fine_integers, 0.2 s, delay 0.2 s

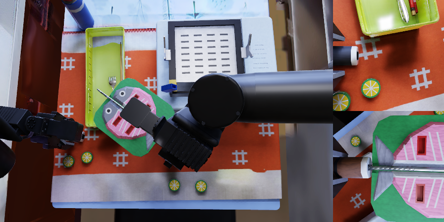R 264 -4 174, -1 0 -100, 82 -57 0, 30. L 312 310 29, -4 -26 -97, -99 16 0, 46. Camera 230 11 843, 19 2 -98, 1 -100 -2
26438,-402,17434,-27819,-14552,95,2987,31232,30966,2925,19021,-22290,2550,4556

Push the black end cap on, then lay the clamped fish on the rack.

26449,-401,17449,-27823,-14555,83,0,31290,31023,2038,19045,-22280,2592,4600
